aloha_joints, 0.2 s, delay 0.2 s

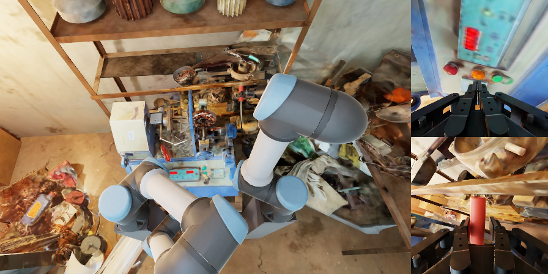R joints -208 -83 137 -147 -37 -38, 502 -207 138, 41 68 -61, 34 -73 -59, 30. L joints -314 -37 152 -134 -79 -88, 147 201 -99, 78 53 -32, -24 -21 -95, 1. Camera -200 -5 1027, 48 -1 -88, -6 -100 -1
[-5.485, -0.649, 2.655, -2.337, -1.376, -1.539, 0.01, -3.638, -1.454, 2.385, -2.558, -0.653, -0.660, 0.35]

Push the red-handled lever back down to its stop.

[-5.493, -0.635, 2.664, -2.360, -1.389, -1.528, 0.00, -3.639, -1.444, 2.386, -2.576, -0.651, -0.637, 0.35]
